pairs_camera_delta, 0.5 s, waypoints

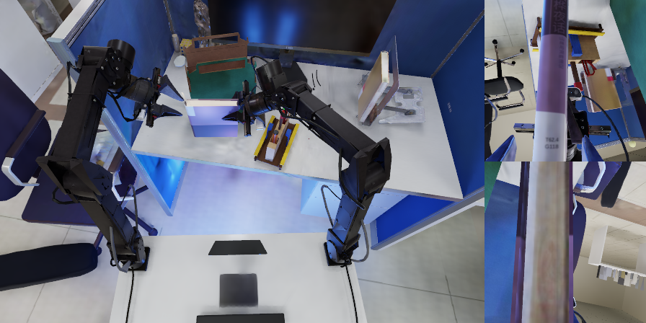R -52 -137 798, -84 18 52, 3 95 -30, 18. L -173 -151 746, 73 23 65, 1 -95 32, 45. Camera 858, 1 -50 -86

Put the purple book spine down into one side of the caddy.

R: position x=+40 y=-18 z=-12 rotation rx=+20.1 ry=+18.7 rz=-15.4 grip=-17 | L: position x=-4 y=+1 z=+9 rotation rx=+0.9 ry=-2.4 rz=+0.6 grip=-4
